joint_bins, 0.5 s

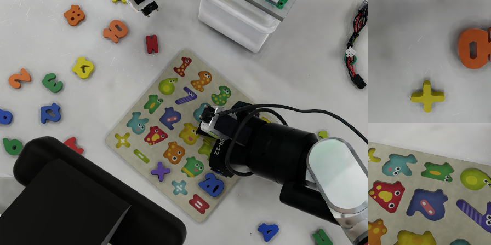R joints -50 -44 62 -80 63 -40 -3, 280 -9 31, -10 81 -58, 99 13 1, 0. L joints -73 59 -67 -76 -102 -68 -18, 414 267 73, 0 0 -100, -95 32 0, 47. Camera 148 -45 826, 15 10 -98, 54 -84 0

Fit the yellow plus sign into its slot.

128 128 128 128 128 128 128 0 149 96 144 172 107 140 148 142
